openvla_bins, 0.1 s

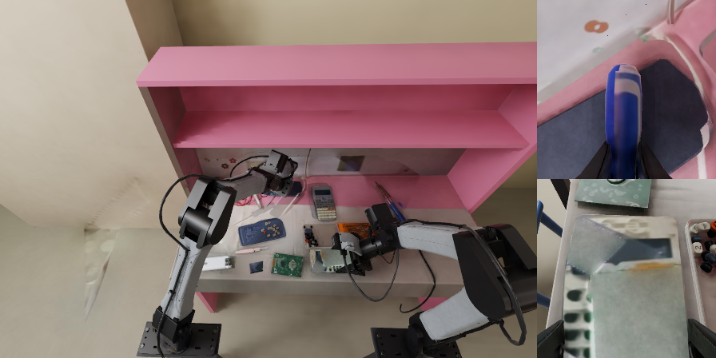R 217 252 795, -67 48 56, 0 -76 65, 72. L 60 24 989, 34 10 94, 83 45 -34, 17. Camera 801, -2 -66 -75

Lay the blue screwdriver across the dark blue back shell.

128 129 130 128 127 129 176 128 128 128 128 128 128 30
